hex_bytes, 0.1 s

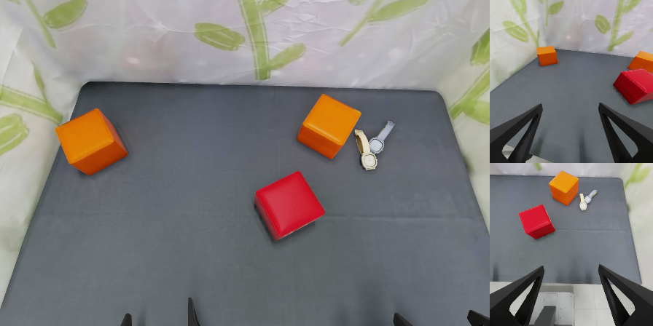R 236 353 -62, -1 78 63, 100 0 2, 90. L -122 424 -63, -20 36 91, 98 0 21, 89. Base. Camera 552, 0 92 39, 100 -1 0

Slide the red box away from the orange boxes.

80080080080080080001E80080080080080080001D84080A801
